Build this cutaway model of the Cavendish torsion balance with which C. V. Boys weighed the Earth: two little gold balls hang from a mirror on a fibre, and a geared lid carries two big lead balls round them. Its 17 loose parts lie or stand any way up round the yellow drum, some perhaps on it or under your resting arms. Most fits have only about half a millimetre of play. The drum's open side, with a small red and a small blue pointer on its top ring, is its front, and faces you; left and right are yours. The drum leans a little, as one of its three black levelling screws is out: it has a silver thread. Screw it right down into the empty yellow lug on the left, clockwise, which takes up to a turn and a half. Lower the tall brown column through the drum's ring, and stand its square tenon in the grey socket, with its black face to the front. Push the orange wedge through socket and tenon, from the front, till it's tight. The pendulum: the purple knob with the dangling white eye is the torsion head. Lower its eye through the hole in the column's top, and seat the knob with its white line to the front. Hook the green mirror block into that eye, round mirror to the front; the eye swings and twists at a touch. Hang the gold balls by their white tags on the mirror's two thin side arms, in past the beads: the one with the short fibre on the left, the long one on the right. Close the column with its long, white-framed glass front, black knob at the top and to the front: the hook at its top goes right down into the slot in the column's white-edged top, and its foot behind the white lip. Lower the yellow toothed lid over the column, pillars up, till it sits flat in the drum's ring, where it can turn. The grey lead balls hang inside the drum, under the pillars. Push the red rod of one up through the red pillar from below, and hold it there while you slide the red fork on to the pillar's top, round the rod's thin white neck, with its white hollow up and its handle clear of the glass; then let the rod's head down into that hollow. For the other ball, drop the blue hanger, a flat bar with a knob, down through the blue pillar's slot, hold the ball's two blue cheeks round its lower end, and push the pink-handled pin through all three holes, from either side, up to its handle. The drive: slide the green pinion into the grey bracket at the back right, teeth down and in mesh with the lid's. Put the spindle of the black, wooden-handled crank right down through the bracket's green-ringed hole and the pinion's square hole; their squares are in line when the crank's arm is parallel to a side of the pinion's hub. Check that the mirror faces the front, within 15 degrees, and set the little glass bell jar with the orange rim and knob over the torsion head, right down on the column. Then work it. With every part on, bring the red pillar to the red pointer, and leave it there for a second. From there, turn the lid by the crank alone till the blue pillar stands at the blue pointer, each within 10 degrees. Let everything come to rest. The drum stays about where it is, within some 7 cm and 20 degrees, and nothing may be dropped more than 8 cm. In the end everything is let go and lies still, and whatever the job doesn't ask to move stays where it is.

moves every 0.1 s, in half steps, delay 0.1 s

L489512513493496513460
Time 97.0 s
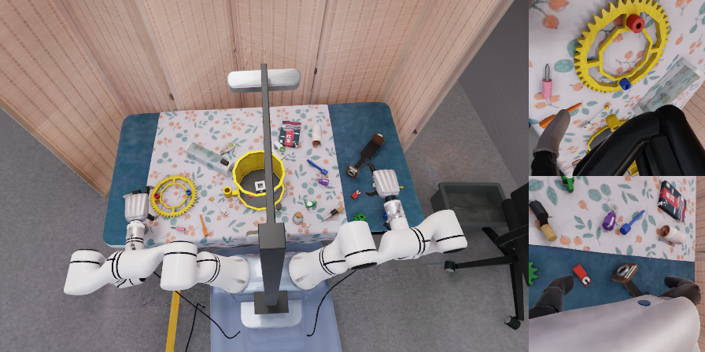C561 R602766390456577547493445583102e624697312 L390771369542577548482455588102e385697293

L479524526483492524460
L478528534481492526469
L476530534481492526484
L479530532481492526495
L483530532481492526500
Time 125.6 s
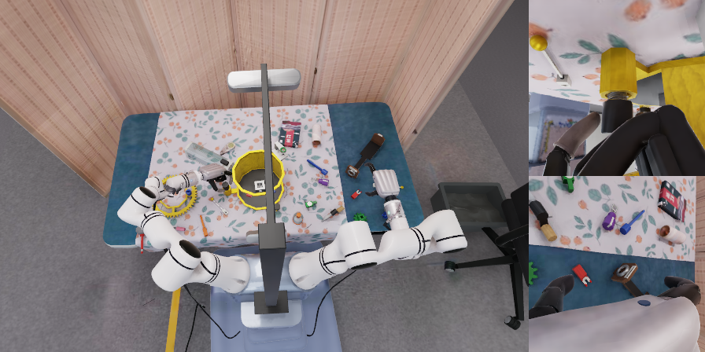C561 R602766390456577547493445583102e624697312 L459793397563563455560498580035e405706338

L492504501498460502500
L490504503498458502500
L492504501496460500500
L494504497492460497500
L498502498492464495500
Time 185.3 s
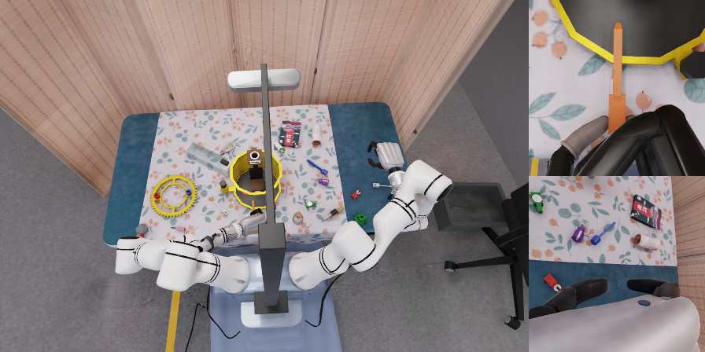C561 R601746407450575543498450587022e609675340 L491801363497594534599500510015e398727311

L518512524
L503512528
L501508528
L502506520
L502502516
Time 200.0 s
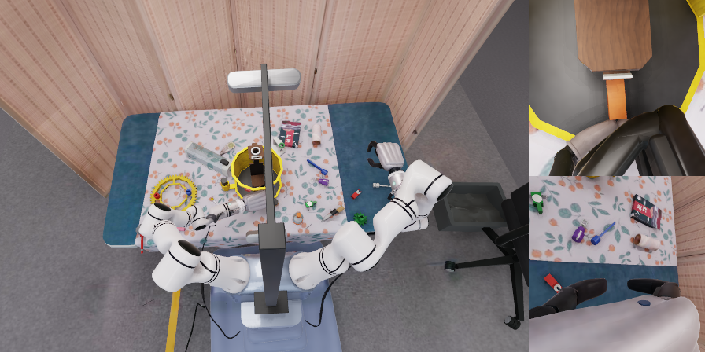C561 R601746407450575543498450587023e609676340 L494805389510593534599487506000e415725336

L491502513
L491502513
L491502513
L491502513
L491502513
L491502513
L491502513
L491502513
L491502513
L491502513
L491502513
R486528501494506501519 L494496501
R474554501485512505519 L497488490
R460568500481512508510 L500486478
R474542501487506505500 L498496484
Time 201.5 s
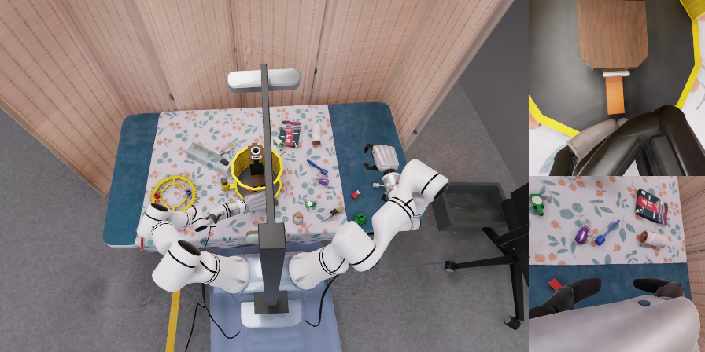C561 R597755407452578540505457590037e607678343 L495803387509593536599487507000e412724334

R472544499487506505500 L492488483
R472556501485512505500 L490474477
R458568498481512506500 L491468473
R472542499487506505500 L490482485
R470542501487506505500 L475496473496490496500
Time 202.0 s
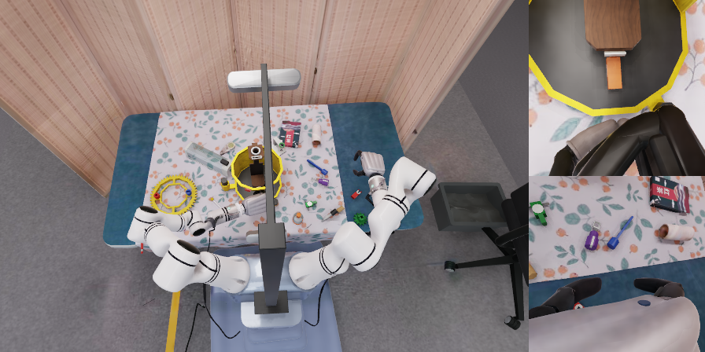C561 R590767407452581534513468594037e603683348 L494796381510593535599487507000e406722329

R472556501485512505500 L458502455497486490500
R458566498481512508500 L453502445495484487500
R472544499487508505500 L469498465497490492500
R470542501487506505500 L467496466497488490500
R470556501483510504500 L454494461497484488500
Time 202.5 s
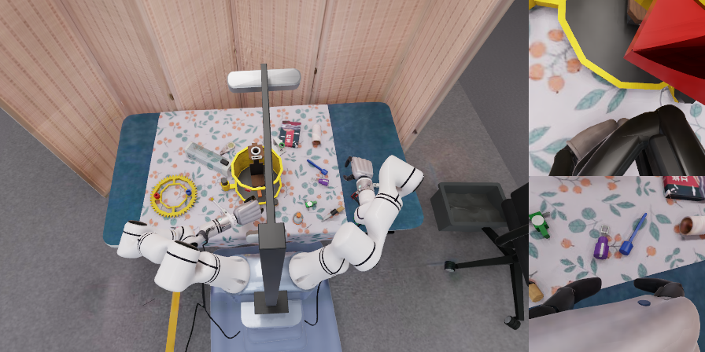C561 R585780407453584528524481595037e599689353 L485796372514593535596478519000e399724318

R462564500483510504500 L445498450495482487500
R472542501490506503500e487524509 L463496470497488492500
R472542501487508505500 L462494474497488490500
R472556503485512505500 L451486471497484486500
R460566500481512506500 L439488464495482487500
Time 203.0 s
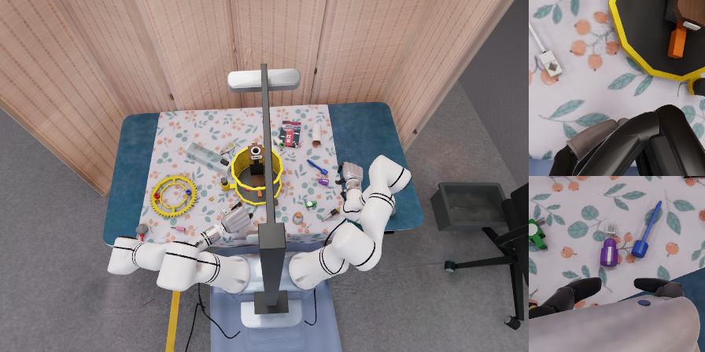C561 R578794407453586521533494594037e593694356 L473794363519592534589469533000e395724307

R472542501487508505500 L460492476497488492500
R486514503 L458488482497486490500
L444480480497482486500
L434480479497480486500
L435476485495480485500
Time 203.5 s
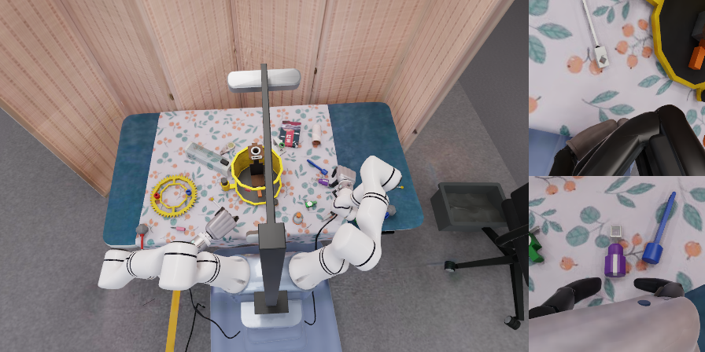C561 R575799407452586518536500593037e589697358 L460790357525590535579460546000e392721297

L435472491495480485500
L432470493497480486500
L458484496499488492500
L460482500497488494500
L445472502495484487500
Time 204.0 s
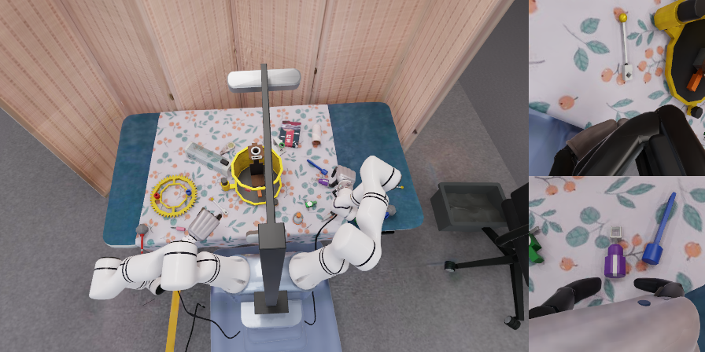C561 R574799407452586518536500593037e589697358 L447784356529588536567454558000e389716290

L433466507497480486500
L457478506499486494500
L459478510497488494500
L446470515495484487500
L434462517497480488500
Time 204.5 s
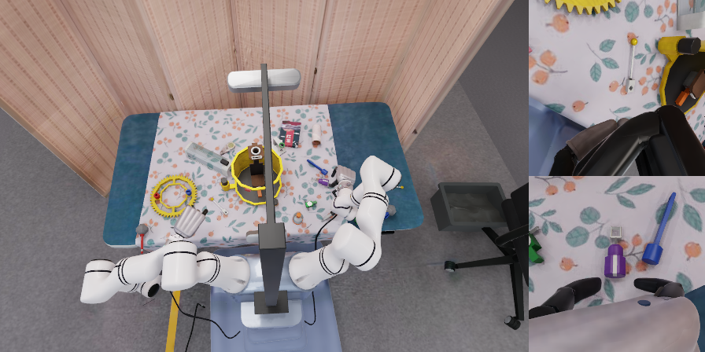C561 R574799407452586518536500593037e589697358 L433777358534586538553449568000e387710288

L461476510499488492500
L460476514499488494500
L450468521497484490500
L439462526497480488500
L462476514499488492500
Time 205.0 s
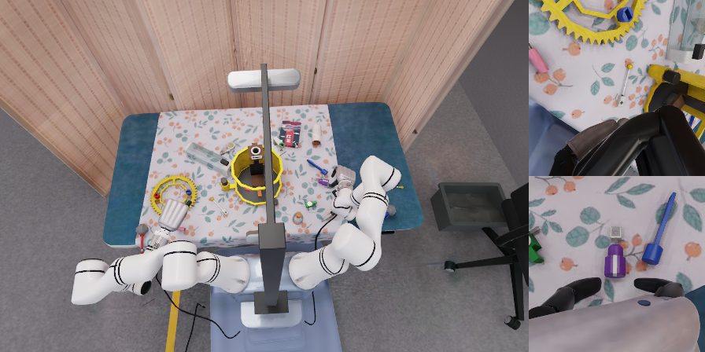C561 R574799407452586518536500593037e589697358 L421769362536584541538447575000e386702287

L462476516499488494500
L451468525497484490500
L443464530495482487500
L466480519497488494500
L466480521497488494500
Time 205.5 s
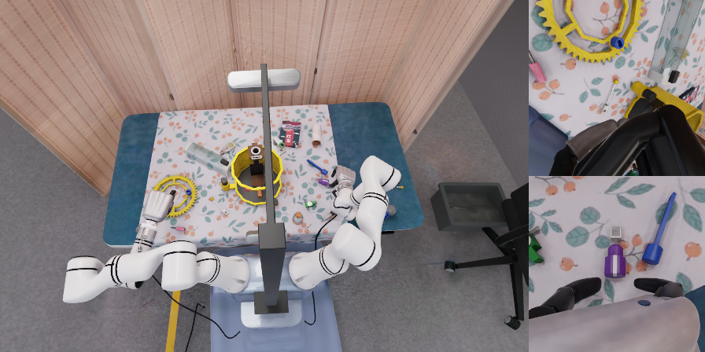C561 R574799407452586518536500593037e589697358 L410761368538581545524445580000e385695287

L457474530495484487500
L446466537495482489500
L470480521495490493500e498472516
L469480525497488492500
L462474532495482487500
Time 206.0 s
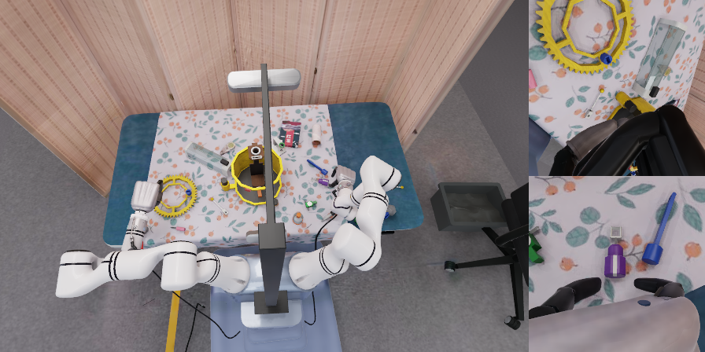C561 R574799407452586518536500593037e589697358 L401754375540579547509446583000e384688290

L458472534495482489500
L471482525497488492500
L478488522497490494500
L482490520497490492500
L484490516497490492500
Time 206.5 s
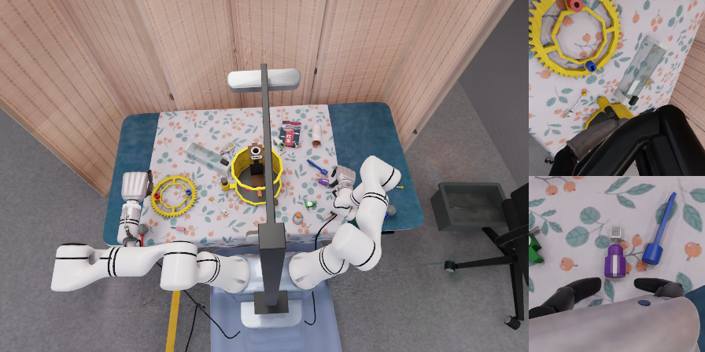C561 R574799407452586518536500593037e589697358 L393748382540576551494447585000e385682292

L487494513497492494500
L489496511496494496500
L491496511496494496500
L493496511498496496500
L493496509498496496500
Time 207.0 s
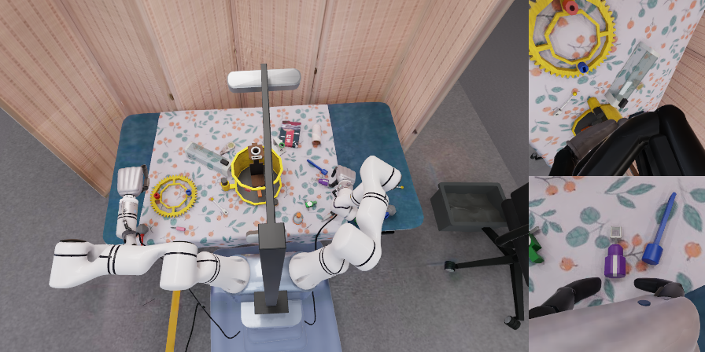C561 R574799407452586518536500593037e589697358 L390746385540575552487448585000e385680293

L491498509498494496500
L495498506
hold
hold
L502504500
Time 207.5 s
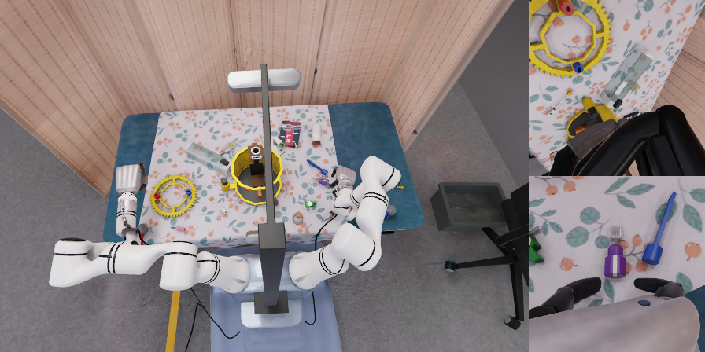C561 R574799407452586518536500593037e589697358 L389745386540575553484448584000e385679294

L502504500
hold
hold
R494512501
R488520503500498498500
R486522503
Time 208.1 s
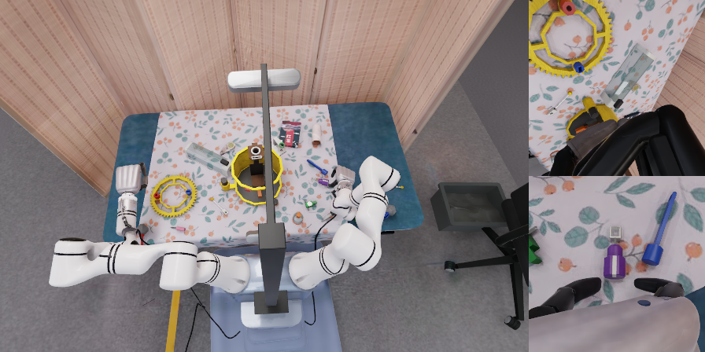C561 R574801407452586518536500593037e589699358 L389746386540575553484449584000e385679294

R489516505
R492514503
R492512503
R494512503
R494512503
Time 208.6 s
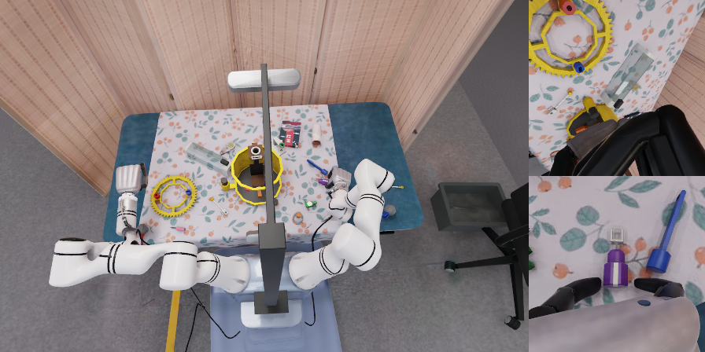C561 R571805408452586518535500594037e586703359 L389746386540575553484449585000e385679294

R494512501
R496508500
hold
hold
hold
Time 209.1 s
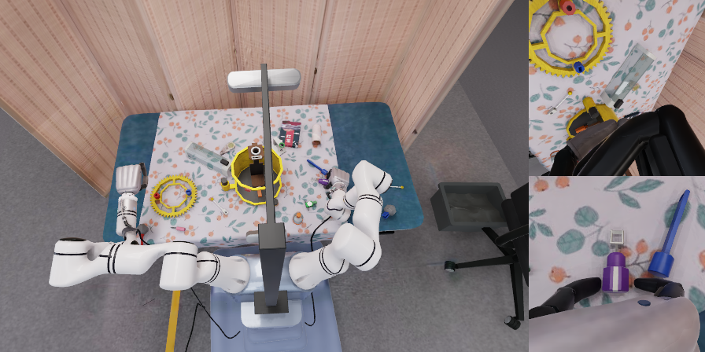C561 R570807409452586518535500594037e585705359 L389746386540575553484449585000e385679294

R502500500502500500460
R502500500502500500460
R500498500500500500479
R502498502500500500479
R500498502500500500479
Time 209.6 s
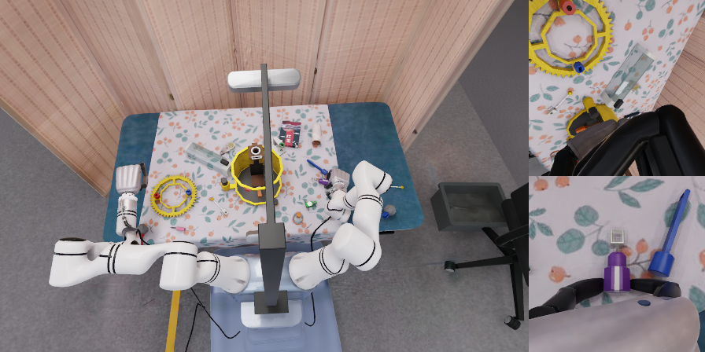C561 R570807408452586518535500594027e586704359 L389746386540575553484449585000e385679294

hold
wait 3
R500474500500500500506
R500452500
R486434501507490493500
R472428497509480487500
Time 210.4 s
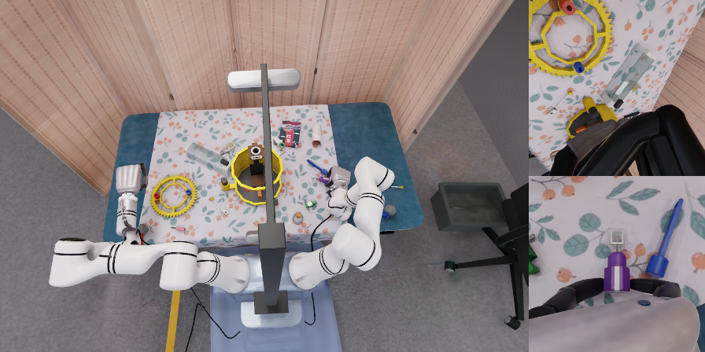C561 R569799408454587518533498594027e585699360 L389746386540575553484449585000e385679294

R460434494510472485500
R460440496512470481500
R456444495514470481500
R456444497514470483500
R458444500514470481500
